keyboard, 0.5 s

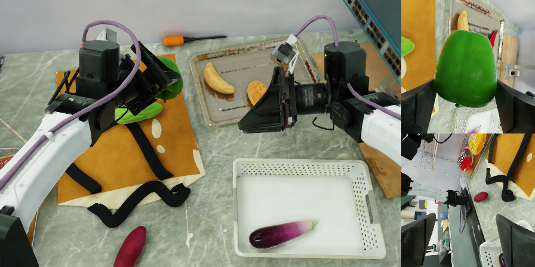R 81 580 325, -98 19 3, 19 91 38, 87. L -90 619 441, 37 55 75, 68 -71 19, 77. Camera 804, -1 89 46, 100 1 0

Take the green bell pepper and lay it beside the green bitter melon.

R> d11 f8 s19 i7 q9 l6 L> a34 f25 w44 k5 j26 x41
